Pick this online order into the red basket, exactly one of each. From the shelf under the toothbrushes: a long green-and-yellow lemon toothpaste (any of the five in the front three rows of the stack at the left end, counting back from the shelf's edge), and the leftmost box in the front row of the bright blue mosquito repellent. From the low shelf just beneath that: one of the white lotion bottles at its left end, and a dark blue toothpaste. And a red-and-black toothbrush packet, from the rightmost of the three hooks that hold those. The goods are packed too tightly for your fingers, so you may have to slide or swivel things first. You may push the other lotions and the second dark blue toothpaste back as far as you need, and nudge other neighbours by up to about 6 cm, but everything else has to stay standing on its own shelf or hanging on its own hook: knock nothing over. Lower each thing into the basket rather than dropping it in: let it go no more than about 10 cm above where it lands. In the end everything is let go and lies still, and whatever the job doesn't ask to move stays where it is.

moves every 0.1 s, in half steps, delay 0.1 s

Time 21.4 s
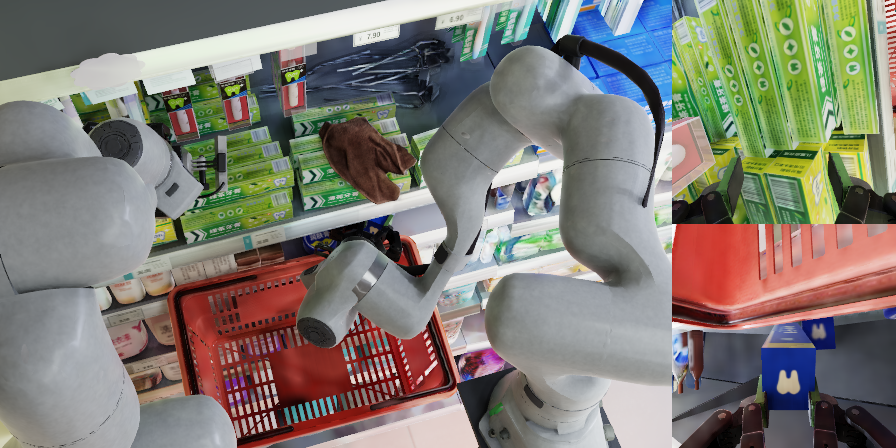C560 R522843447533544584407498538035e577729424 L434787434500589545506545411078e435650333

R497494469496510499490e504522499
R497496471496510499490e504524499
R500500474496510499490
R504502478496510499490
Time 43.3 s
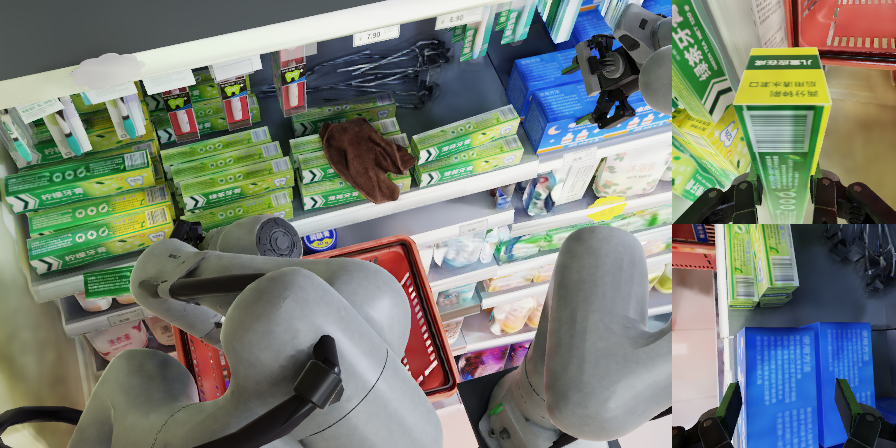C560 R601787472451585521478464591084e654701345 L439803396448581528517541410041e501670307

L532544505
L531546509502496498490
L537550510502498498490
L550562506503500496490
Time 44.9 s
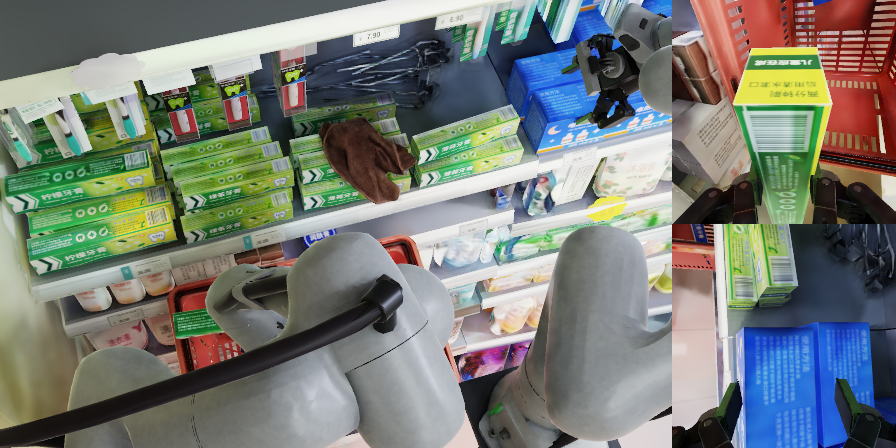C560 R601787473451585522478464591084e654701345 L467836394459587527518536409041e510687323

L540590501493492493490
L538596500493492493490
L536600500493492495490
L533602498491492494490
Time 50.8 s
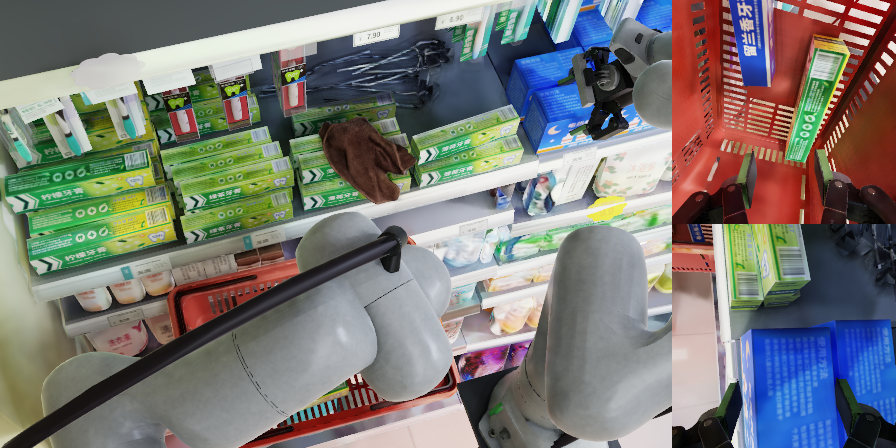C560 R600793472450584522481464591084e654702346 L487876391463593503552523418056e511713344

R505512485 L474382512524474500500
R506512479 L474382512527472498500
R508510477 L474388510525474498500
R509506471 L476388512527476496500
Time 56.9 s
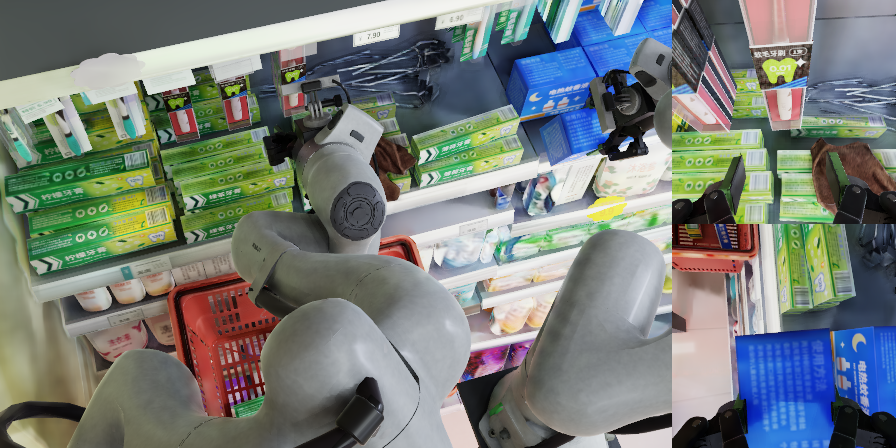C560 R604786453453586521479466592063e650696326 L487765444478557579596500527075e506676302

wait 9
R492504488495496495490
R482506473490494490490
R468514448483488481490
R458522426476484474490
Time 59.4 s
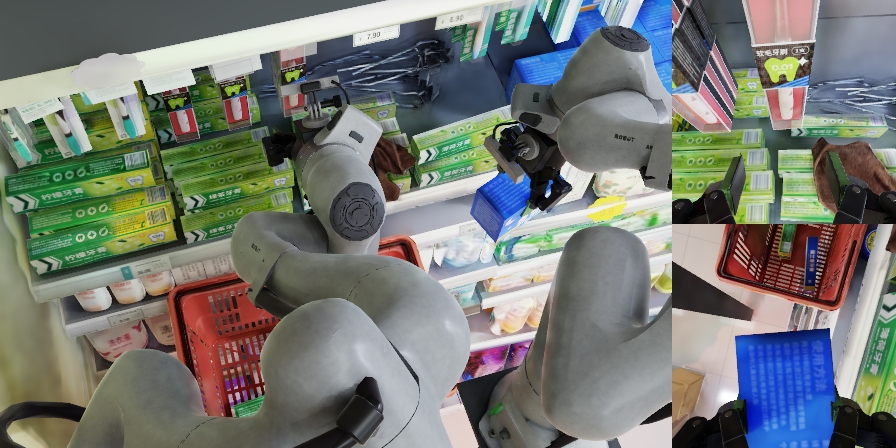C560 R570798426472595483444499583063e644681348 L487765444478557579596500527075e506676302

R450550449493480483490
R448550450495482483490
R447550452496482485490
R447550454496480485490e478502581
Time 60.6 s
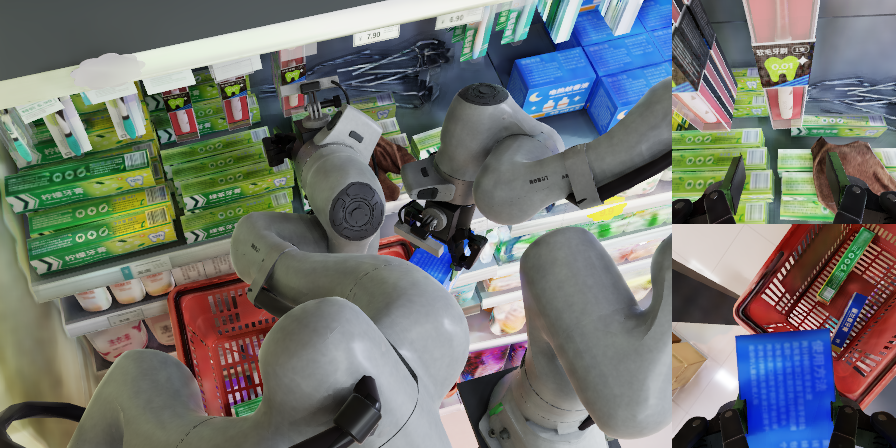C560 R540819405488594467416508554063e633687385 L487765444478557579596500527075e506676302

R437570467501478504490
R439576467501478504490
R441580468503476505490
R445584468503476505490e473602573
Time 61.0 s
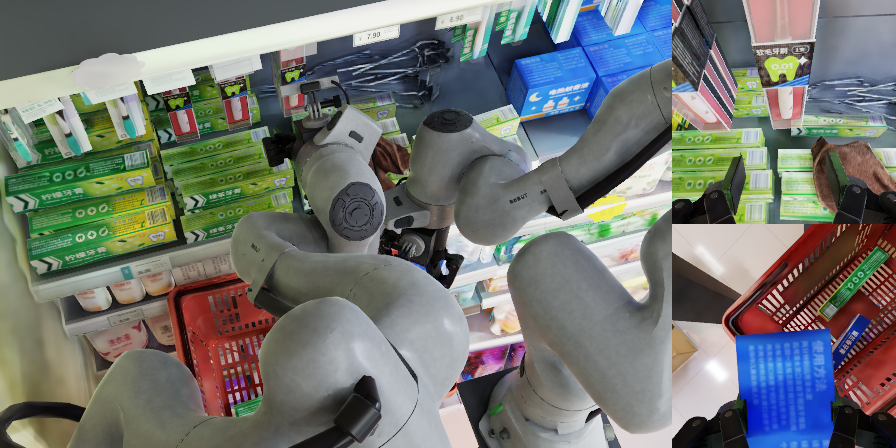C560 R532827399491594466410507543063e628694396 L487765444478557579596500527075e506676302

R450588471504474503490e470604568
R454592474506474503490
R459592477506474503490
R467598480506472501490
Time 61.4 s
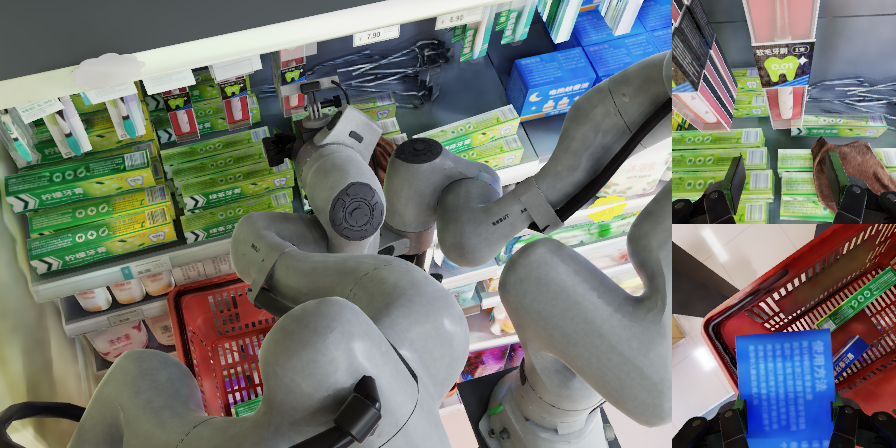C560 R525839394494594466404504527063e621705407 L487765444478557579596500527075e506676302

R472600485508470499490
R478598488508470499490
R485600493508468499490
R489602496510466500490
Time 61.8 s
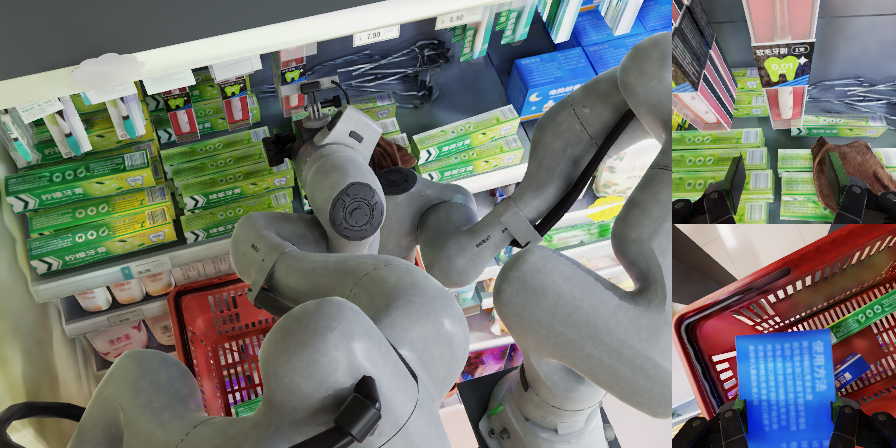C560 R521854390500595467401503511063e612718415 L487765444478557579596500527075e506676302

R494604501510466500490
R497606504510466500490
R499606506509466497490
R500606510509466497490
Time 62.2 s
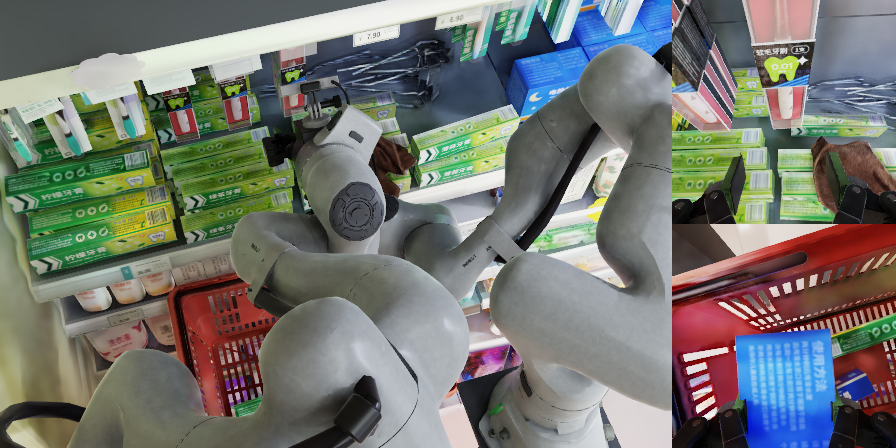C560 R520867389504595470400503495063e605727419 L487765444478557579596500527075e506676302

R502606514511466498490
R503606517510468500490
R507604517510468500490e442560506
R505576517508478499490e453540504
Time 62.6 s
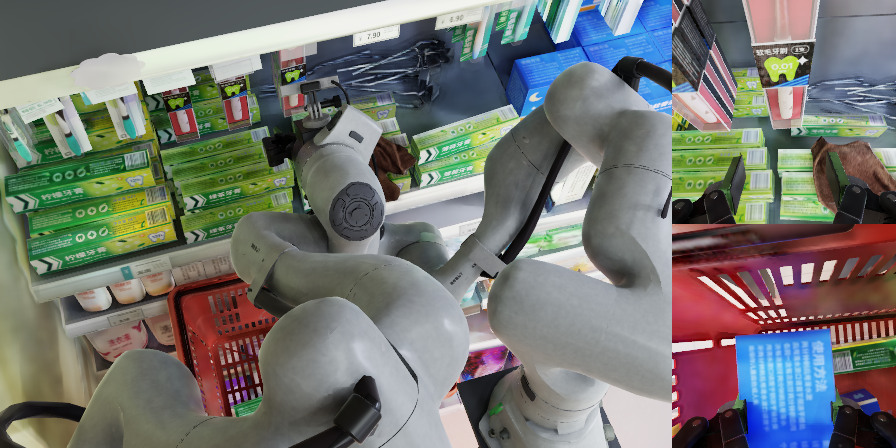C560 R520882389510596473402504479063e597737420 L487765444478557579596500527075e506676302

R505566519508478501490
R504556523510480502490
R506552523510480502490
R506548521508482501490
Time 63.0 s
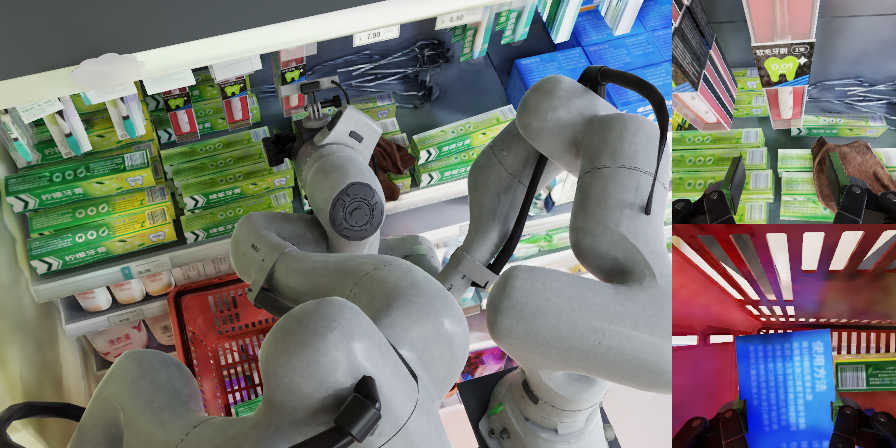C560 R521893390514596476406506468063e589743421 L487765444478557579596500527075e506676302

R505542517508484503490
R503532517508490503490
R503526517508492503490
R503524517506492503490
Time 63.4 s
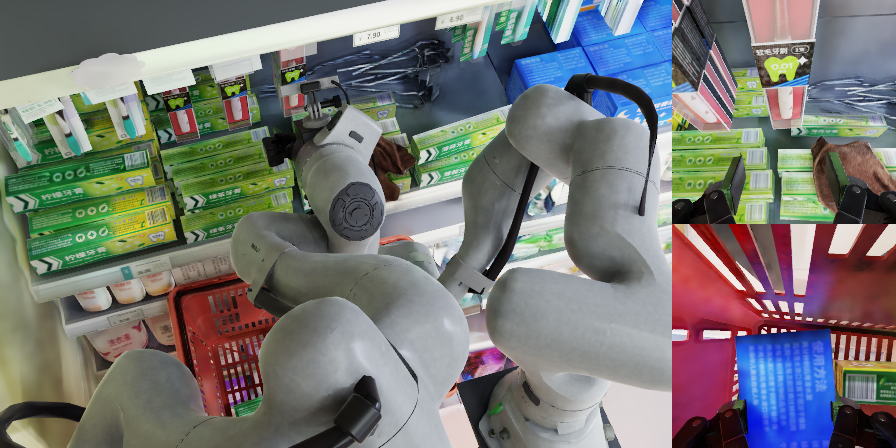C560 R522898390515596478407506463063e587746420 L487765444478557579596500527075e506676302

R505522517506490501490
R505524517508490501490
R505524517508490501490
R503520517508492501490
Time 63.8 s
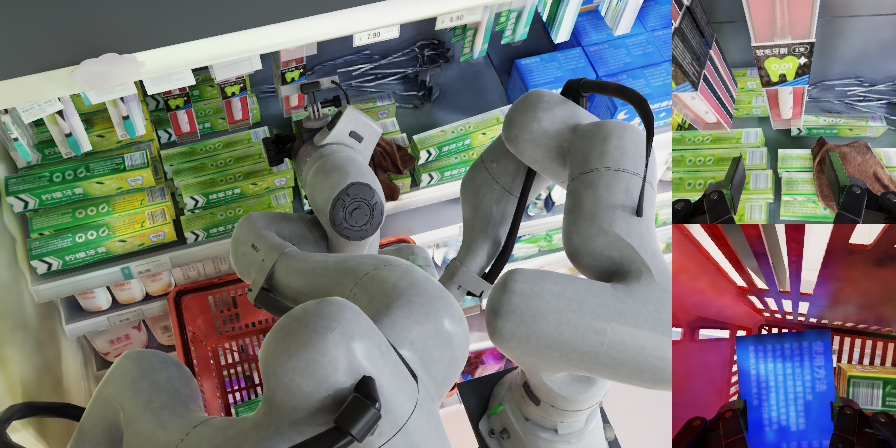C560 R523900390516596479409506459063e586748420 L487765444478557579596500527075e506676302

R503514517506494503490
R501510516506494503490
R503506517506496503521
R503504517506496503521
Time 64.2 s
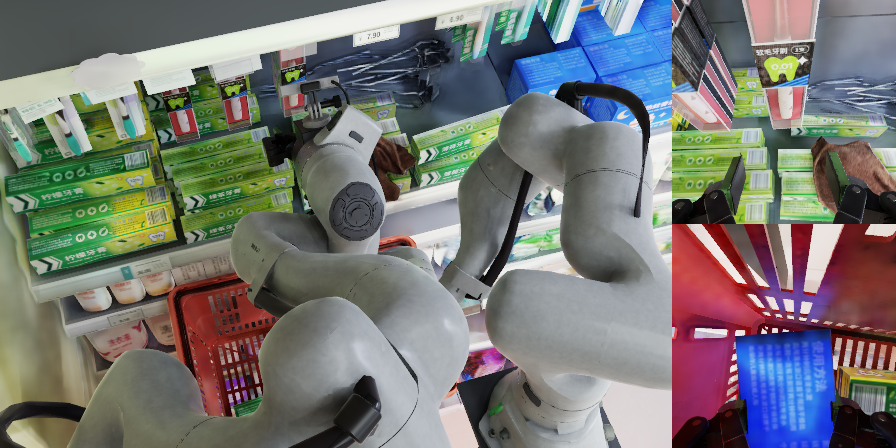C560 R522902390516596479409506458063e585749420 L487765444478557579596500527075e506676302

R503502517506498503521
R504502513506498501516
R505502509
R505500505
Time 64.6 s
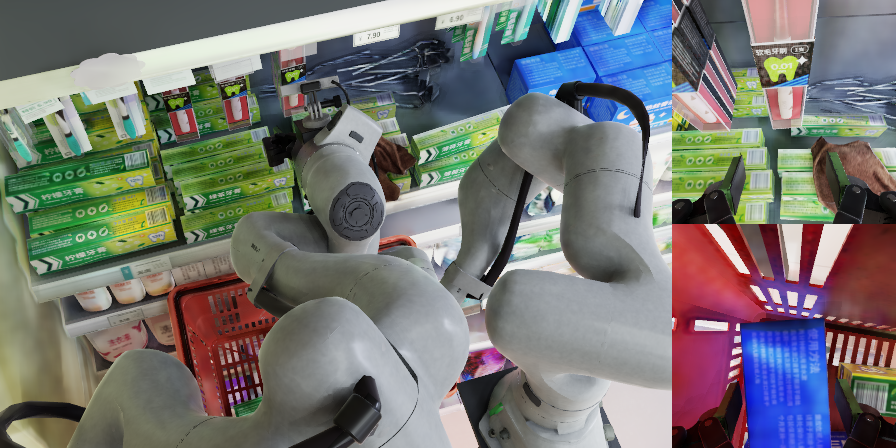C560 R522902392516597482411506456084e585750420 L487765444478557579596500527075e506676302

R506500503
R504498501
hold
hold
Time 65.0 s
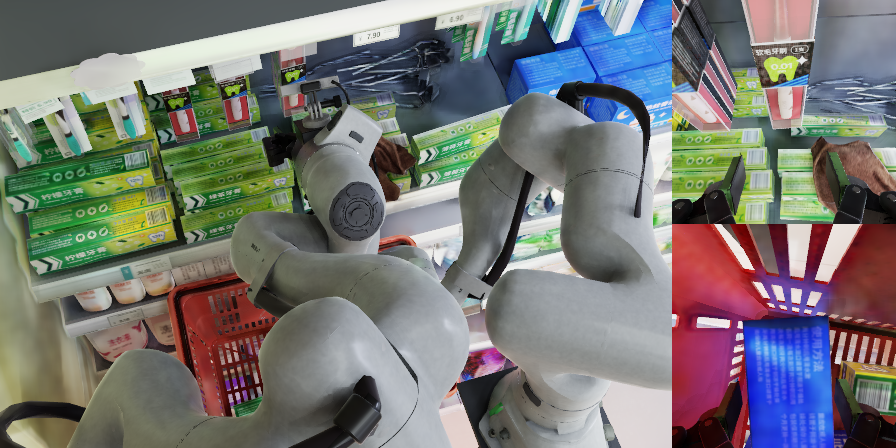C560 R523902392516597482410506456084e585750420 L487765444478557579596500527075e506676302

hold
hold
hold
hold
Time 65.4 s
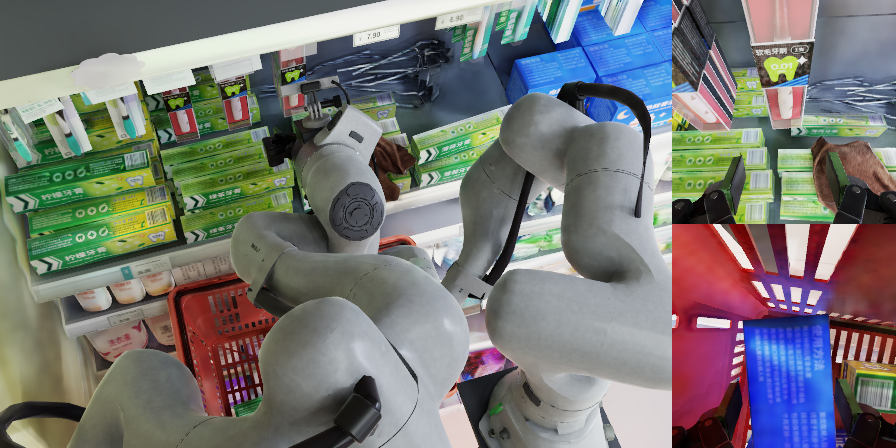C560 R523902392516597482410507457084e586750420 L487765444478557579596500527075e506676302

hold
hold
hold
hold
hold
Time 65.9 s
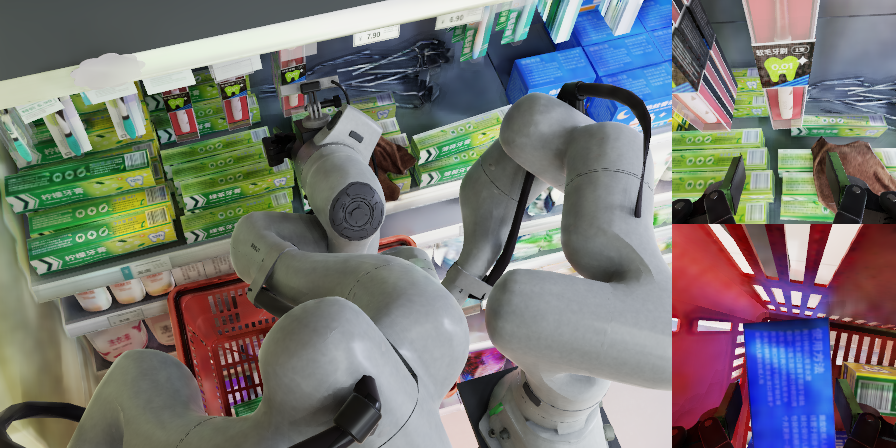C560 R523902392516597482410507457084e586749420 L487765444478557579596500527075e506676303

hold
R495478507 L496504522
R490456510 L491508543
R489428514500500502500 L489512555
R495404519501498504500 L494512562
R505390521 L498508560
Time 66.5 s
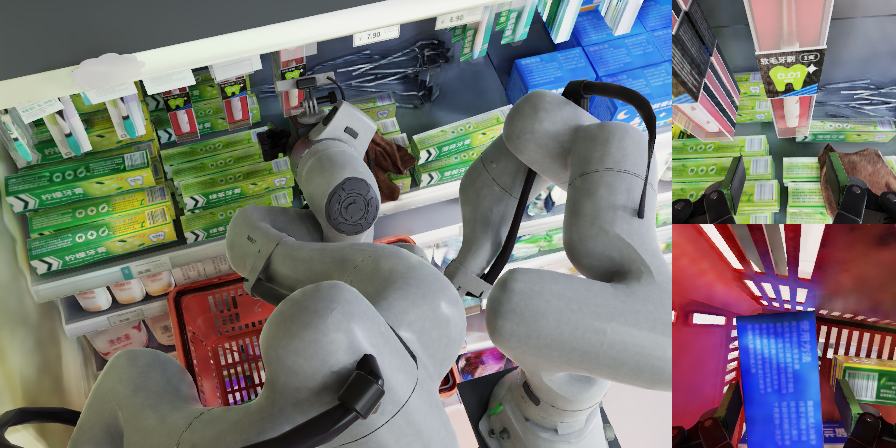C560 R520898392514597482410505457084e587747420 L484766448476556579596502527075e506677307

R517382521501494504500e543394511 L504508558
R526380517501492506500e548388506 L507508552
R529380511500488510500 L508508550
R537384508500486512500 L510506536
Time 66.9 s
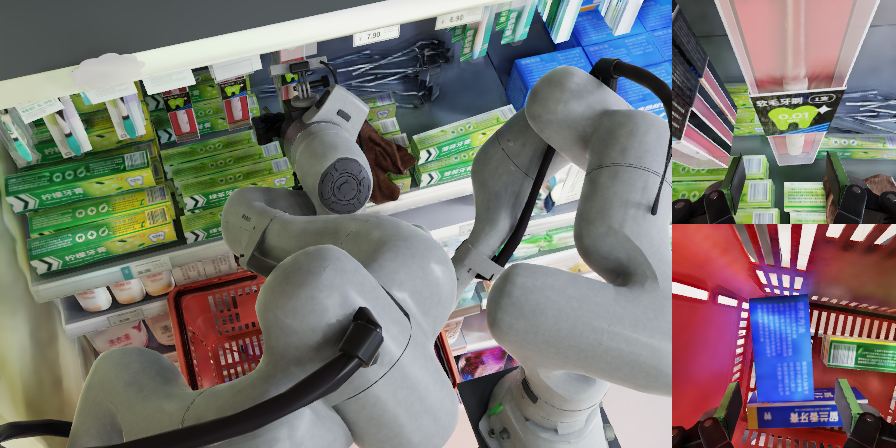C560 R519882396509598484410501456084e594735421 L482768457476556579596502528075e506677317

R539386509502484514500 L510504522
R541388509504482515500 L514502511
R545390512506482515500 L516502503496502497460
R547392512506482515500e565386462 L516504501496502497460
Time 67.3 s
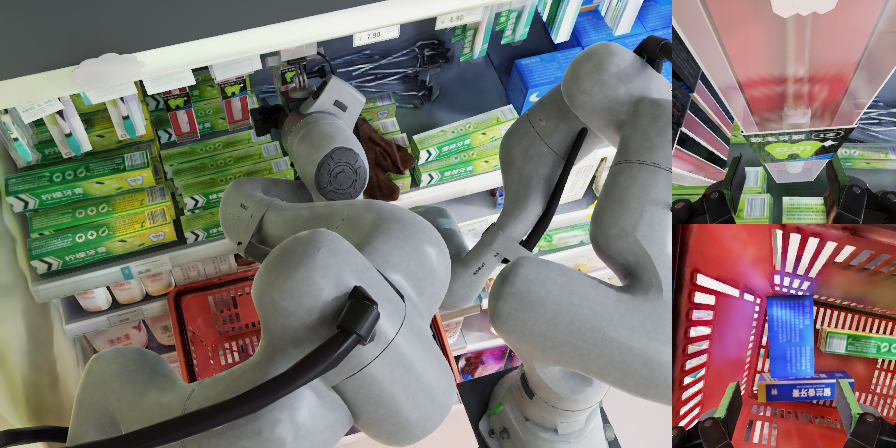C560 R523869397503599486412496452084e602723419 L482768460476556579596501528074e505678320

R549394512507484515500e565386454 L514504500496502497460
R552396515508486514500 L512504500496502497460
R554398517510488512500 L508504499496502499460
R554398519510488510500 L504504501496500499460
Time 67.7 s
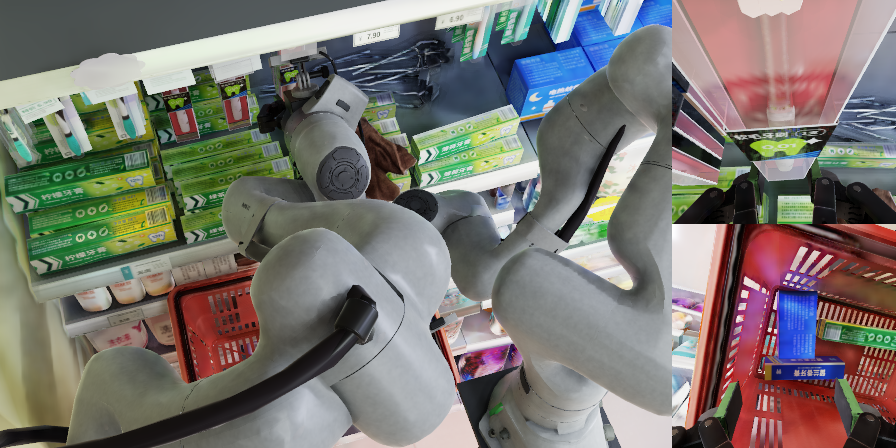C560 R528856400496599489415491448084e612710413 L483768460477556579596500527040e505677320

R555400520513488508500 L502504500498500500460
R558400518513488508500e530374422 L502506500498500500460
R552414515511488506500e520390428 L500506500
R547428508510490504500 L500494498
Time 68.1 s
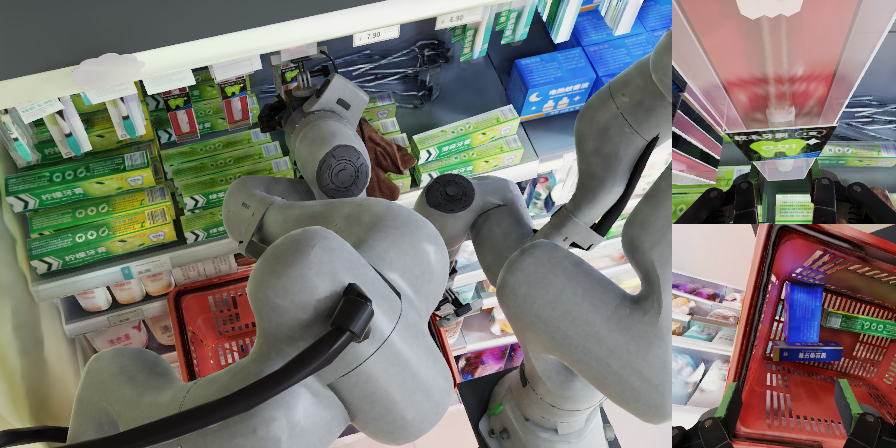C560 R535843403491599495417490446084e619696404 L483767460478557579596500527040e504676320

R542438505508490501500 L501484496
R528458503506490501500 L501484496
R516472503504492501500 L503484494
R507482505502492500500 L509484471
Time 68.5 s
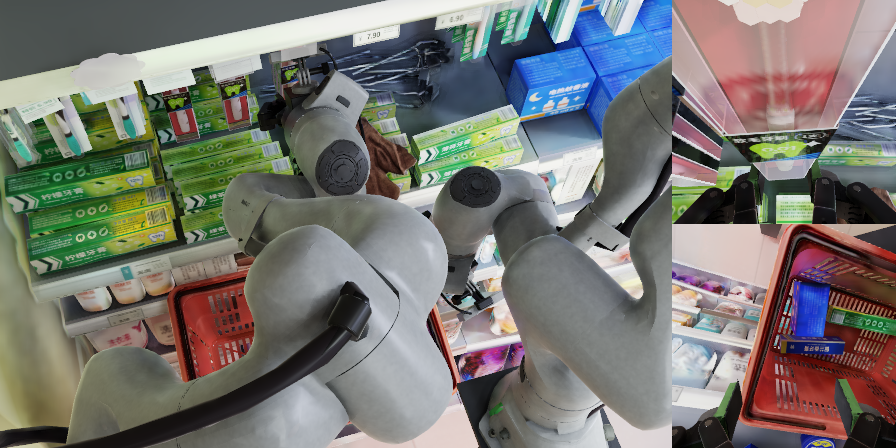C560 R541835403490599498418491444084e622686397 L483767460478558578596500527040e504676320

R501488506502494500500 L515486448
R499490508502494502500 L521486426
R499492508502494502500 L525488411
R501492506 L516488428
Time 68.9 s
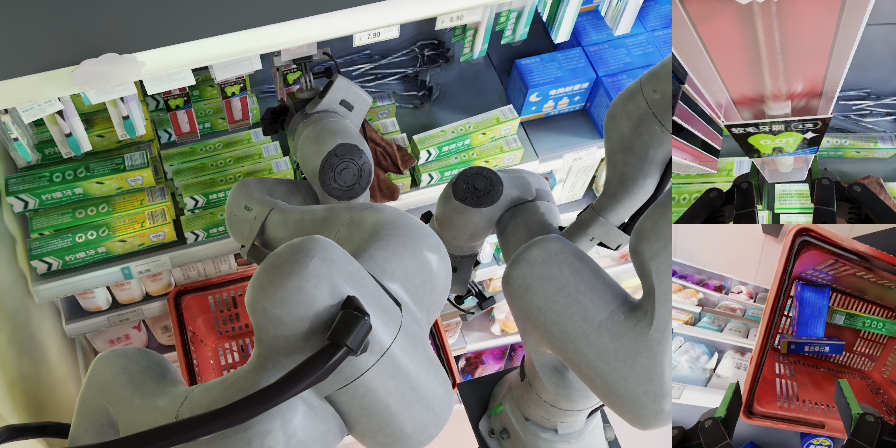C560 R541834403489599499419490443084e622684396 L486767455479559578596500526040e504675315

R503494507 L512490431
R503498505 L505494438
R502500500 L502496440
L496496451504494501490
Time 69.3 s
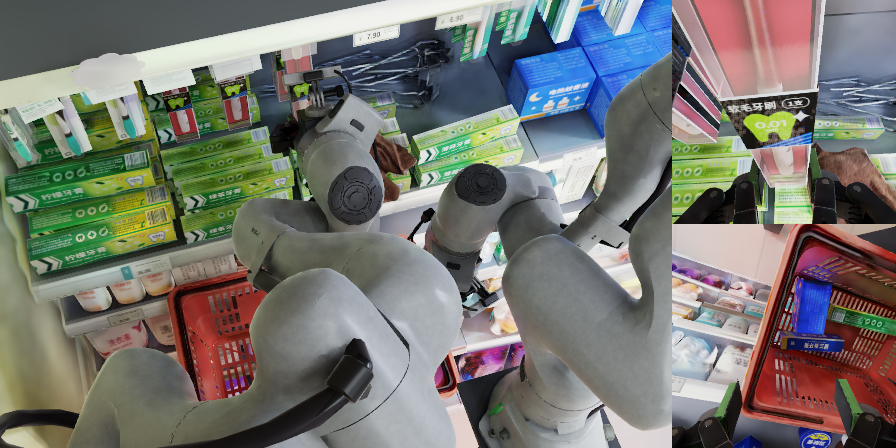C560 R541833404489599500420491441084e621683395 L489766448480559578597500525040e505675308

R499502496 L494496454504494503490
R499502496 L493494460506494503490
R498502498 L492496462506494503490
Re489496506 L490496462508494503490
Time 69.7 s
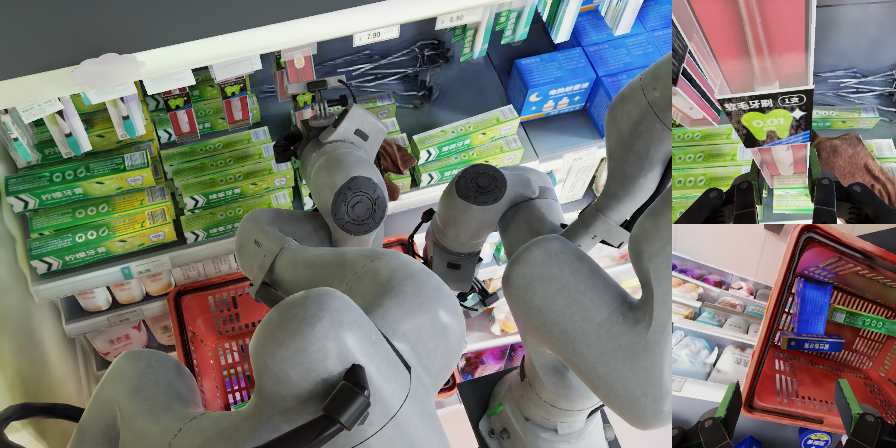C560 R541833404489599500420491441084e620682395 L491766443481560577597500524040e504674303

Re489496506 L490496462508494503490
L490496462508492503490
L490496462508492501490
R501500504 L490498466508492501490e519532446
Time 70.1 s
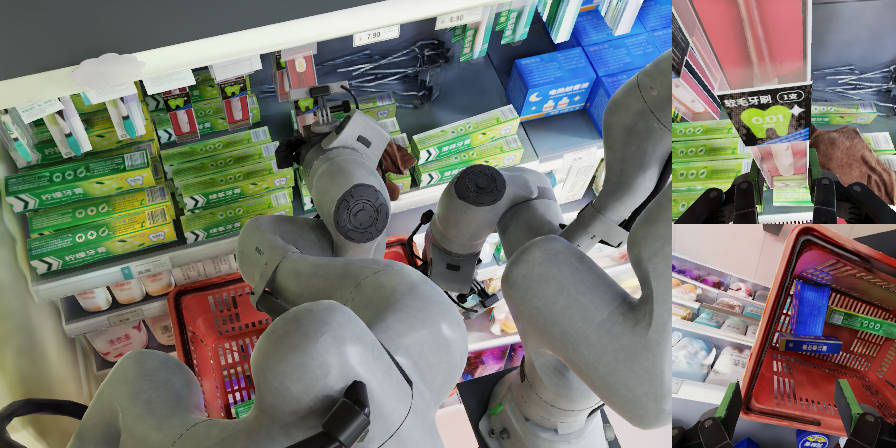C560 R541833403489599499420491440084e620682395 L491766441481560577597500524040e504674300

R501500504 L489500470508492501490
R499502504 L488500474506492501490
L486502475506494501490
L486502475506494501490
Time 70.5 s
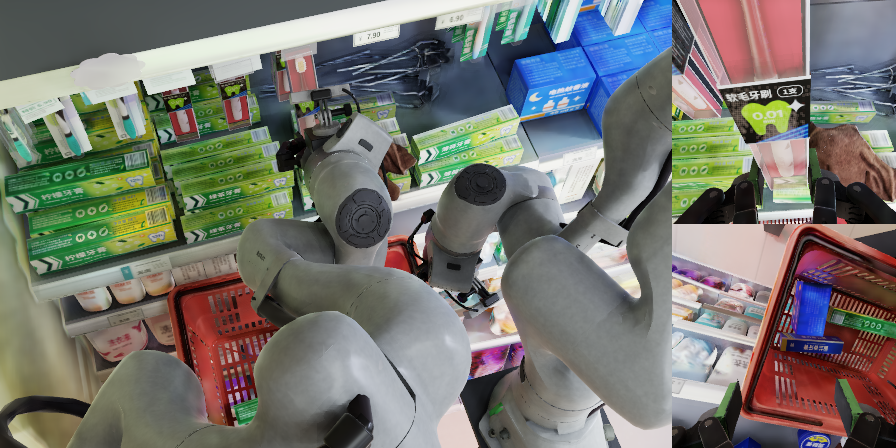C560 R542833403490599499420491441084e619682396 L492766440480560578597500524040e505675298

L486502477506494501490
L486502477506494501490
L486502477506494501490
L486502477506494501490
L486494477506494501490
L486486477506494501490
